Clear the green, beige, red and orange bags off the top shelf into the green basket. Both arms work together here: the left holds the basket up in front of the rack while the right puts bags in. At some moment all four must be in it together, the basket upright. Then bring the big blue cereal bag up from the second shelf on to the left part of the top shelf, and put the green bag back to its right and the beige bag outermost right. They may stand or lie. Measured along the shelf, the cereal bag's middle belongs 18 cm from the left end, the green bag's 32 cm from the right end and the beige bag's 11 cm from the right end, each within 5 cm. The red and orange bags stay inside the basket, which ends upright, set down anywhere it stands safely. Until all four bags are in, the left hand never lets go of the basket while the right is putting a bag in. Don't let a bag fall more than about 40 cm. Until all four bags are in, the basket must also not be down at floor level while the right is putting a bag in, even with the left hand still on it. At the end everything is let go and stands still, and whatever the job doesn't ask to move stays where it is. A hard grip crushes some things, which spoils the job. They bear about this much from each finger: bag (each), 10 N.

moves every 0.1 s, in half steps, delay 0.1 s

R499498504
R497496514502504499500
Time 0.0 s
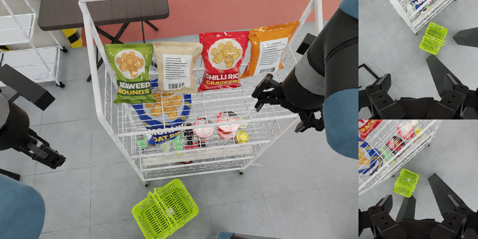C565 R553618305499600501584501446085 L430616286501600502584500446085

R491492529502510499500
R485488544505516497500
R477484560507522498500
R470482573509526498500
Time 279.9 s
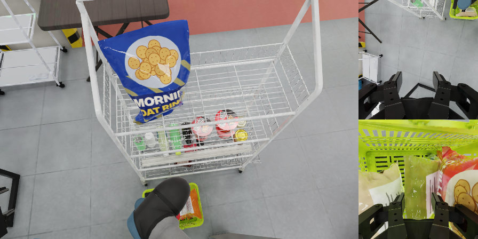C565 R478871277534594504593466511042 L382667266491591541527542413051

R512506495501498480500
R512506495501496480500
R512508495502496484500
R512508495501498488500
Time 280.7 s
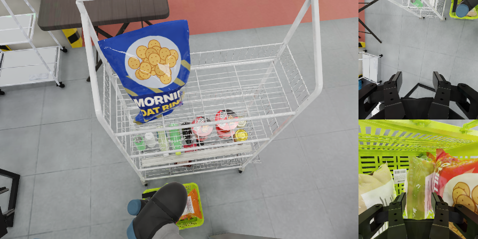C565 R480872278549587507586451512042 L382667266491591541527542413051

R508510492501500496500
R510508494
R510508494499498496500
R510510494
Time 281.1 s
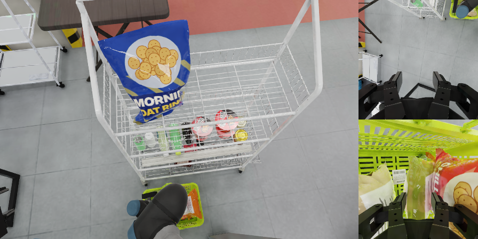C565 R480873278550586507585449512042 L382667266491591541527542413051

R508510494499498496500
R510510494
R510508494
R510508492
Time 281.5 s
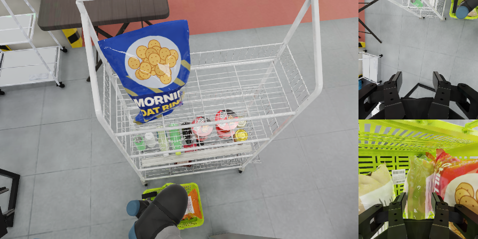C565 R481874278551585507584448513042 L382667266491591541527542413051

R508506494
R508506494
R505504495
R506504493
R505502495
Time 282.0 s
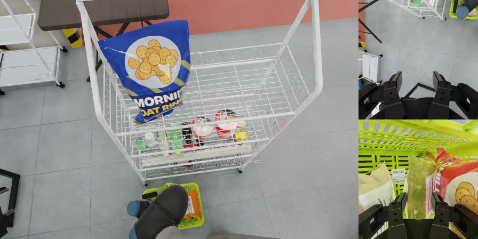C565 R481874277552585507584448513042 L382667266491591541527542413051

R503502497
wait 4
R500502498500500498495
R500504498501500496495
R500504498501500496495
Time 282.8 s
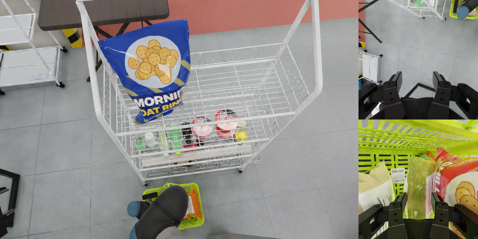C565 R482874277553585507584447513039 L382667266491591541527542413051

R498504500
R498504500
R498506500500500498500
R498506500
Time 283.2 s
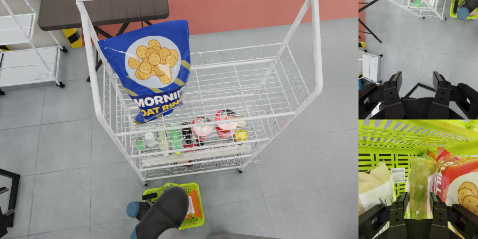C565 R482875277554584508583446513037 L382667266491591541527542413051

R496506499501500496500
R496504499
hold
hold
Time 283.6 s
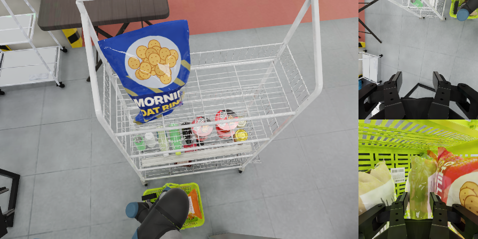C565 R481876276555583508582444513037 L382667266491591541527542413051

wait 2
R500502500
R500504500
R500506500
R500506500
R500506498
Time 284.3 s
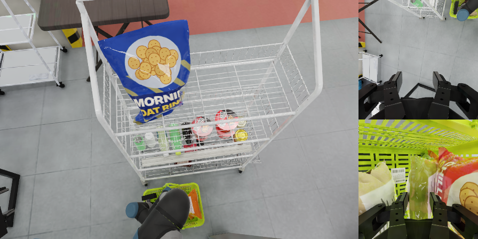C565 R481877276555583508582444513037 L382667266491591541527542413051

R500504498
hold
hold
hold
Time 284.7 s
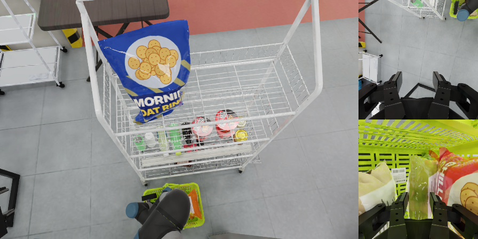C565 R481878276555583508582444513037 L382667266491591541527542413051

hold
hold
hold
R502496500
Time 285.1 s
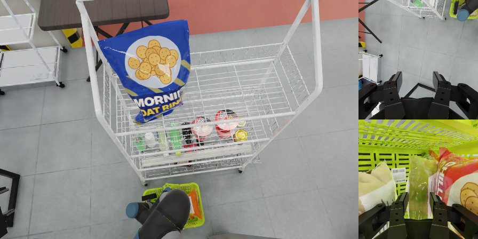C565 R481878276555583508582444513037 L382667266491591541527542413051

R504492501
R506488501
R503486505
R502484507
R502484509
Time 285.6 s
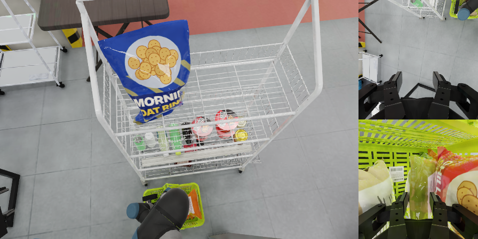C565 R483876276555583508582444513037 L382667266491591541527542413051

R502482509
R502482509
R502482509
R502484509
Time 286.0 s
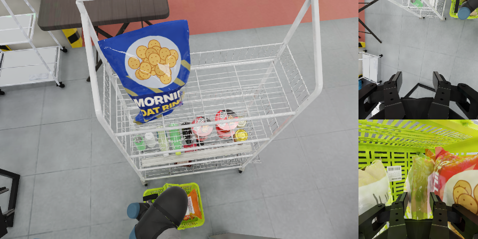C565 R484874275555583508582444513037 L382667266491591541527542413051

R498488510
R496492509
R496494509
R496494509
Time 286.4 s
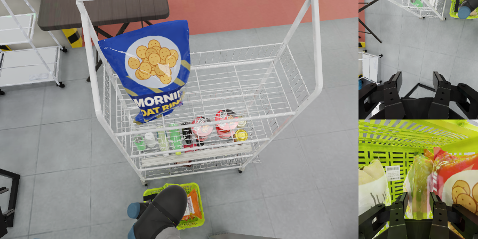C565 R484873276556583508582444513037 L382667266491591541527542413051

R496494509
R497496505
hold
hold
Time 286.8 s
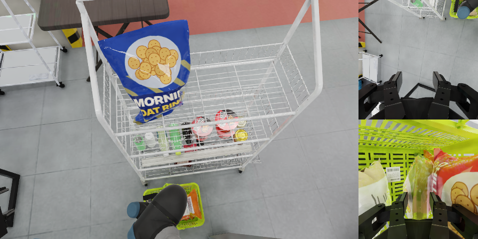C565 R484872276555583508582444513037 L382667266491591541527542413051

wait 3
R504498501
R506494501
R508490502500500502500
R508490502
R510490502499500504500
R510492500
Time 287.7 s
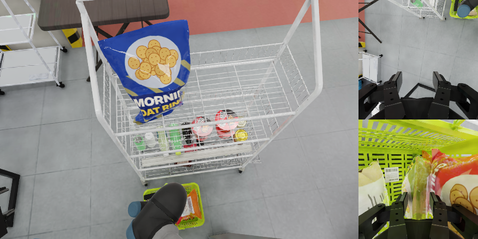C565 R485870277554583508583445513037 L382667266491591541527542413051

R508490500499500504500
R508490500
R504494501
hold
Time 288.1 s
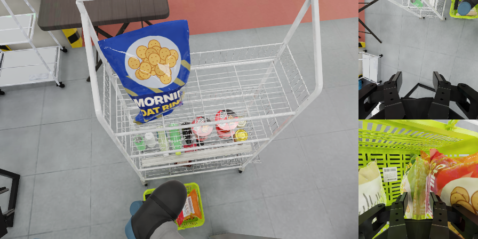C565 R487869277553584508583446513037 L382667266491591541527542413051

hold
hold
hold
R502504499500500502511
R506506499500500502511
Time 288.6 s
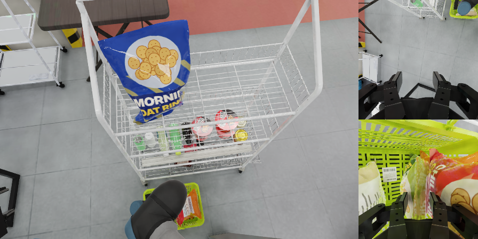C565 R487868277553585508584447513037 L382667266491591541527542413051

R506506499500500500510
R507506498
R505508497
R505510495
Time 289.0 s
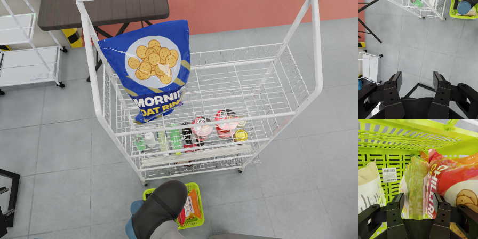C565 R487869278552585508584447513048 L382667266491591541527542413051

R505510495500500502500
R507510496
R507510496
R507510496
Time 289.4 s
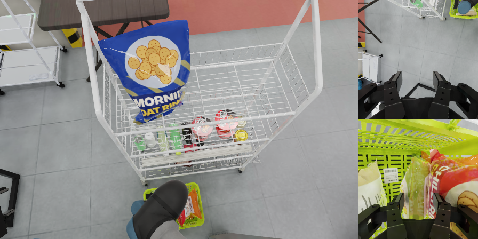C565 R487870278551585508584448513048 L382667266491591541527542413051

R507510496
R507508496
R507508496
R507508496
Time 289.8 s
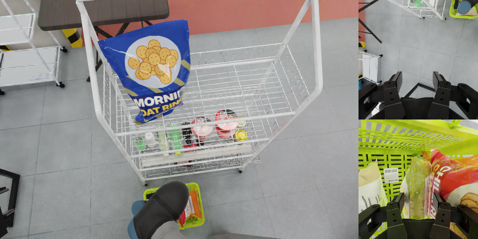C565 R487871278551585508584448513048 L382667266491591541527542413051

R507508496
R507508496
R507508496
R509510496
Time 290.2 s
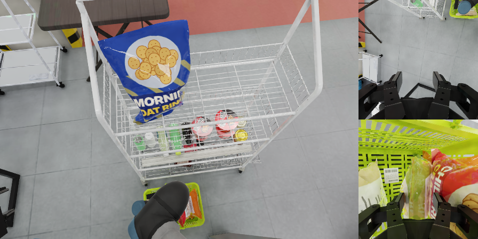C565 R487872278551585508585448513048 L382667266491591541527542413051

R507508496
R507506498
R505504497
R505504497
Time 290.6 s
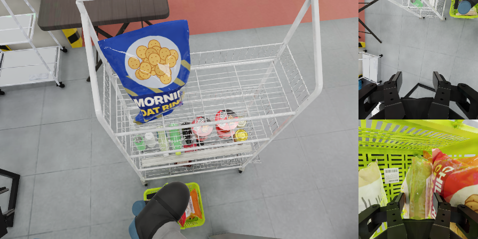C565 R488873278551585508584448513048 L382667266491591541527542413051

R505504495
R505504495
R505502497
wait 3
L500500502
L498500510498502500500
L496500524496506499500
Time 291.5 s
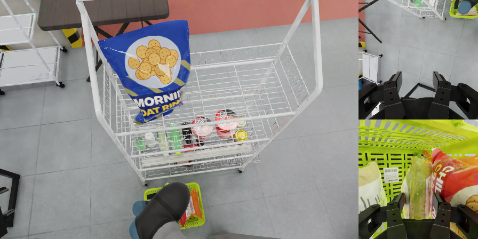C565 R488873277552585508584448513048 L382667266491591541527542413051

L495500538496512499500
L493502552495518497500
L492506564493522496500
L490510576491524496500
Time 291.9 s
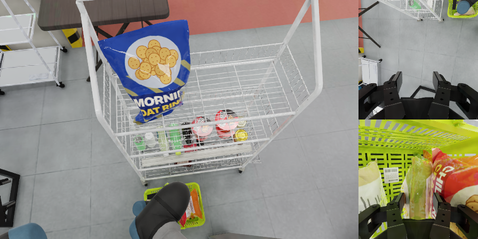C565 R488873277552585508584448513048 L381668273495592538521539410051

L488516583491528496500
L487526594491530494500
L487538604492534492500
L487550612492536492500
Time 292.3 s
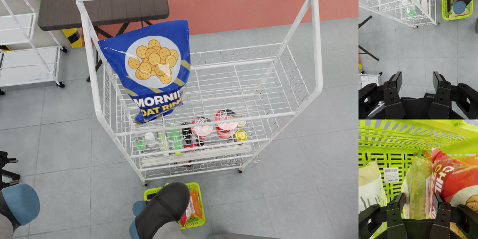C565 R488873277552585508584448513048 L378671289505594533506533406051

L486564616492540490500
L487580618492540490500
L489598619493542488500
L494614618495542486500
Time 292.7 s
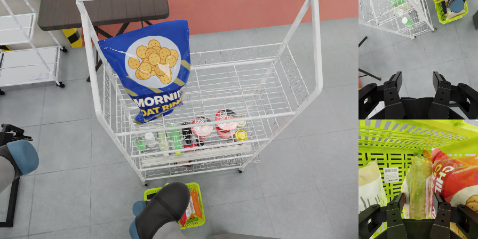C565 R488873277552585508584448513048 L376683310518595526484528405051

L496632614496542484500
L500648607498542483500
L505666598498544483500
L511680587500544482500
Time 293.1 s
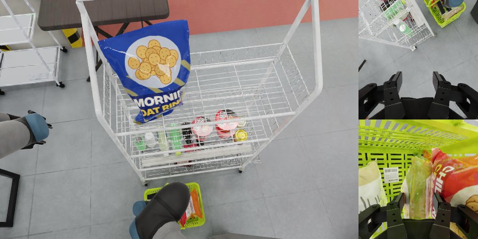C565 R488873277552585508584448513048 L374708331532593517462529412051

L517694574501542480500
L525704558503540478500
L531712541505538479500
L540716522506538477500
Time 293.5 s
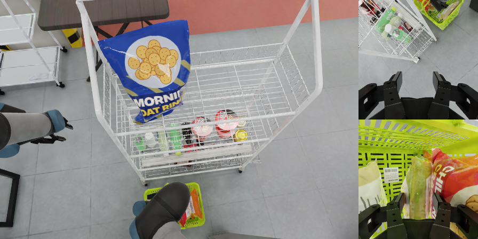C565 R488873277552585508584448513048 L377743344547588508445536425051

L544718505508536477500
L550718488508534475500
L555714470510530478500
L560706457510528478500
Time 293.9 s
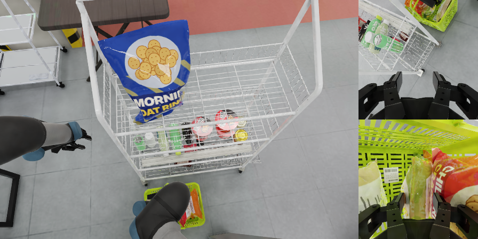C565 R488873277552585508584448513048 L385782345560580500436549441051

L563696444512526478500
L566684432512524478500
L567672422512522478500
L566656417509518480500
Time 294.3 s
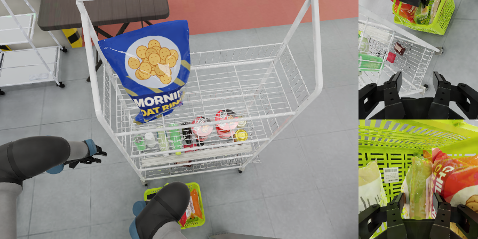C565 R488873277552585508584448513048 L396817335570571495435561455051

L564642415511516482500
L560624414510514484500
L556608417510512486500
L549590426507510487500
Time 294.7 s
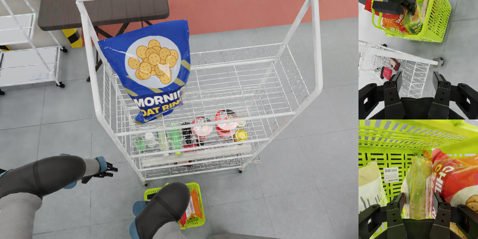C565 R488873277552585508584448513048 L406842320577563492438571466051

L545574435507508489500
L536558445504506491500
L527542457504504493500
L517526473503504495500
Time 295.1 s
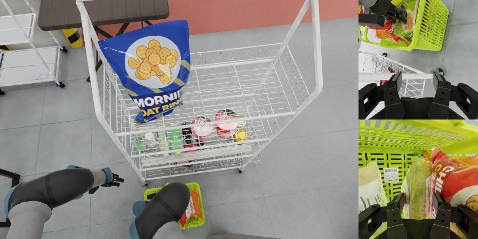C565 R488873277552585508584448513048 L413855309581559491442576472051

L510512486
L505504495
L503502497
L503502497
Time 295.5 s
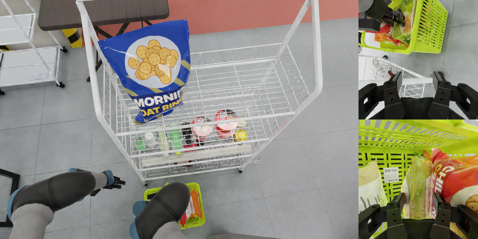C565 R488873277552585508584448513048 L415857307581557491442578474051

L503502497
L503502497
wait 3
L539514493500508498500
L616540471503530495500
L679564443507548489500
L662558437507546489500
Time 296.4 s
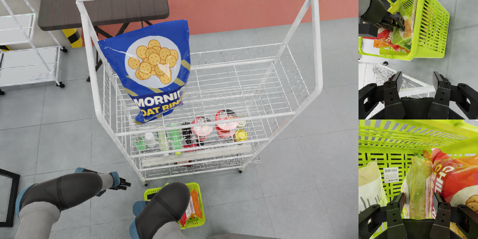C565 R488873277552585508584448513048 L427861303581556483442579481051

L584530461504524493500
L521508489500506498500
L500500502
hold
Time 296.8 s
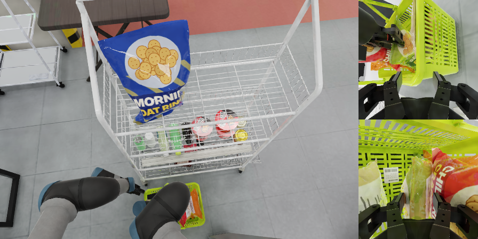C565 R488873277552585508584448513048 L442867297580553472443582492051

hold
hold
L506508499497502503500
L511516499497502505500
L511516499497502505500
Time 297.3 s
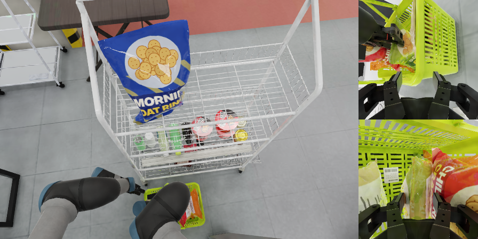C565 R488873277552585508584448513048 L443868297579554471442581491051

L509514498497502503500
L510514500497504505500
L511516499497504505500
L511516499497502505500
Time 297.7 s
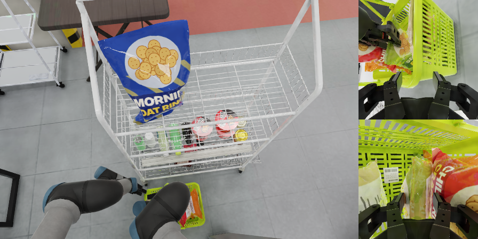C565 R488873277552585508584448513048 L445870297577555469440579491051

L509516498499502504500
L509516498499502504500
L506512499499502504500
L507510498
